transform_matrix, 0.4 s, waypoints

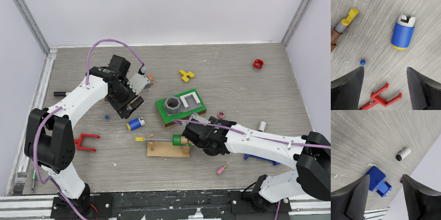R 210 -209 104, 61 -31 -73, 58 -45 68, 49. L 333 167 107, 24 -23 -94, -83 -56 -8, 64. Camera -182 16 959, 51 -1 -86, -3 -100 -1
right matrix: 0.538 0.580 0.612 0.210 0.837 -0.450 -0.310 -0.209 0.096 0.679 -0.728 0.104; gripper: 0.049
left matrix: 0.505 -0.828 0.243 0.333 -0.798 -0.555 -0.233 0.167 0.328 -0.076 -0.942 0.107; gripper: 0.064

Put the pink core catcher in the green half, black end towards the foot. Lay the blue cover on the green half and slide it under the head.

right matrix: 0.613 0.304 0.729 0.240 0.694 -0.649 -0.312 -0.206 0.378 0.697 -0.609 0.077; gripper: 0.050
left matrix: 0.400 -0.910 0.109 0.315 -0.881 -0.415 -0.229 0.144 0.254 -0.004 -0.967 0.061
